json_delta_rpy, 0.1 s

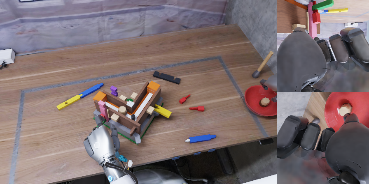R 432 -571 114, 11 -39 -91, -99 -3 -10, 41, tips -34 -132 249, -33 -184 251, -8 -135 151, 11 -139 143, 32 -146 135. L 421 120 158, 77 -18 -61, 54 70 47, 25, tips -21 150 239, -20 182 240, 0 141 147, 18 144 139, 35 150 128. Camera 48 86 883, 55 -12 -83, -21 -98 0

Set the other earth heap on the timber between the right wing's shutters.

{"right": {"position": {"x": 0.1, "y": -0.1, "z": -1.0}, "rotation": {"roll": -0.1, "pitch": 0.2, "yaw": 0.0}, "grip": 0.46}, "left": {"grip": 0.26}}
